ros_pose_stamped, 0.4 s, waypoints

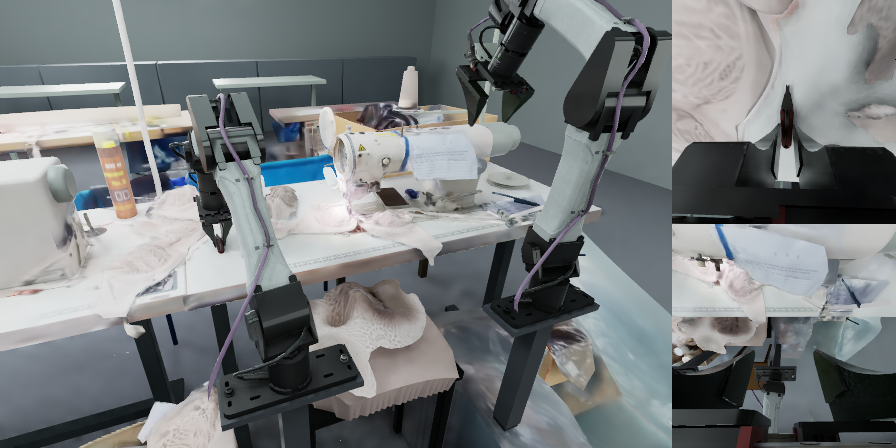R 278 -289 313, 48 0 -88, 0 -100 0, 87. L 472 313 16, 28 3 -96, 4 -100 -2, 17. Camera -394 322 480, 83 -31 -46, -35 -94 0
right_pose: {position: {x: 0.2784, y: -0.2893, z: 0.3130}, orientation: {x: -0.968, y: -0.001, z: -0.249, w: 0.002}}
right_gripper: {position: 0.0870}
left_pose: {position: {x: 0.4723, y: 0.3127, z: 0.0160}, orientation: {x: -0.990, y: -0.017, z: -0.142, w: 0.011}}
left_gripper: {position: 0.0167}

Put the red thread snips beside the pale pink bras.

right_pose: {position: {x: 0.2783, y: -0.2892, z: 0.3131}, orientation: {x: -0.968, y: -0.001, z: -0.249, w: 0.002}}
left_pose: {position: {x: 0.4811, y: 0.3088, z: 0.0159}, orientation: {x: -0.987, y: -0.002, z: -0.162, w: -0.002}}
left_gripper: {position: 0.0002}
